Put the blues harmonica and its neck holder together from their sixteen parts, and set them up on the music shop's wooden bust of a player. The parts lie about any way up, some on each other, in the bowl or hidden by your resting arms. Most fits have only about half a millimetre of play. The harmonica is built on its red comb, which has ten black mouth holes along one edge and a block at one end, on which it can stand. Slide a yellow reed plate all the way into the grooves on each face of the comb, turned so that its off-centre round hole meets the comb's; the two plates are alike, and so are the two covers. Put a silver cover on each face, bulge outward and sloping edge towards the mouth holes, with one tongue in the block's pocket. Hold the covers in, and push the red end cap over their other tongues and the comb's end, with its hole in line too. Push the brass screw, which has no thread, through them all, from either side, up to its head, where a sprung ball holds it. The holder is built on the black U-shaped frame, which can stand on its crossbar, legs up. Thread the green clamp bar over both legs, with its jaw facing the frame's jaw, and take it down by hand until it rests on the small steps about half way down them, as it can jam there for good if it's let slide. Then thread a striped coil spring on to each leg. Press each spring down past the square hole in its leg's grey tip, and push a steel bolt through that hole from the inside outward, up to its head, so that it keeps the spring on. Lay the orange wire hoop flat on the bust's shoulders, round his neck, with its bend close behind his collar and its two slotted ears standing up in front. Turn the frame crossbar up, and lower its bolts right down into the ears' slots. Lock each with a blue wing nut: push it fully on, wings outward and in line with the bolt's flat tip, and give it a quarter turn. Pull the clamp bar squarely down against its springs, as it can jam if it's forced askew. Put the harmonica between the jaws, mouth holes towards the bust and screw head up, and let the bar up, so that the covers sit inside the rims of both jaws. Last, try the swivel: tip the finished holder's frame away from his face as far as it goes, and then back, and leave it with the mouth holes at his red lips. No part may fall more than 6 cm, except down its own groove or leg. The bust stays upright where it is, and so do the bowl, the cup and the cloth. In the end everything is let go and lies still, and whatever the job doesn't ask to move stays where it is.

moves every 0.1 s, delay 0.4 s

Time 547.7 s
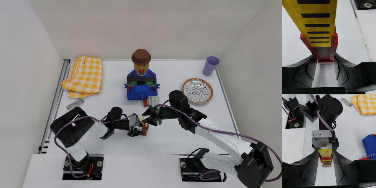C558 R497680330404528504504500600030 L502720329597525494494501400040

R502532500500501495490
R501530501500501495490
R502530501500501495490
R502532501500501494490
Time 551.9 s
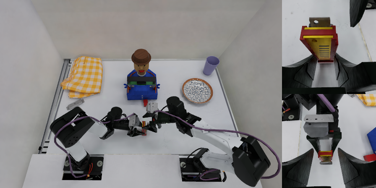C558 R498693330405531504505500600057 L502720329597525494494500400040

L507489505505501496500
L508485506506501495500
L509484507506501494500
L508485508506501494500
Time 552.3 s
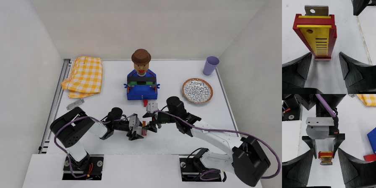C558 R498693330405531504504500600057 L500723328595530494495495400067

L507485508506500495500
L506488506505500496500
L505491505503500497500
L503494503
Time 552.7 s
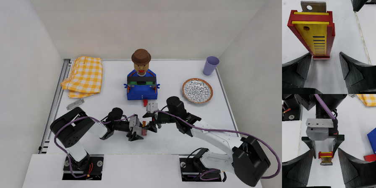C558 R498693330405531504504500600057 L500724327595530493494496400068

L501496502
L500499500
hold
hold
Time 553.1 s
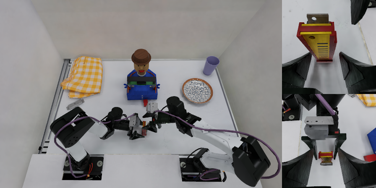C558 R498693330405531504504500600057 L502721329596527494494500400068

R513497500 L495499500
R526494500 L490498501
R529510501500500496500 L486497501
R525529499500499492500 L482499499
R516548494497497488500 L480503496497501503500
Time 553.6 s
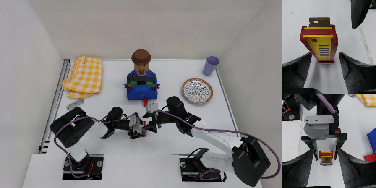C558 R498693329405531504504500600057 L502720329596526494494501400068

R513560493495497486500 L479507492496502503500
R511551491495498488500 L479510492495501504500
R510537492497499492500 L480512494494500505500
R508523494498500495500 L482513497494499506500
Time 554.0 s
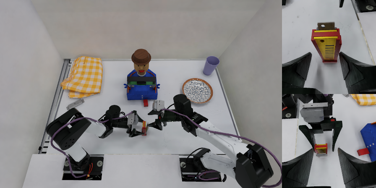C558 R504692332405531507507497600057 L501716332597523497496505400068

R507518495499501496500 L483513500494499506500
R507518495498501496500 L485512503494499506500
R507517495498501496500 L488510505494498506500
R506515497498501496500 L490506507495498505500
